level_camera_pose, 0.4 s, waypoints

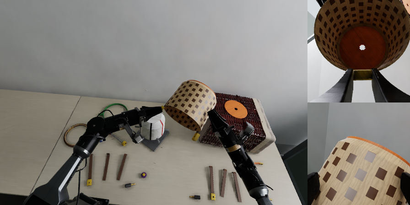R 235 480 375, -49 -43 76, 38 68 63, 98. L 29 480 379, 94 -2 33, -16 84 51, 22. Camera 962, 2 75 66, 100 -3 0
R559620344451457576538568563098 L507620345594498533484584551022

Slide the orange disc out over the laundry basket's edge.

R569624345460462583546570554100 L507619345594496534484584552000
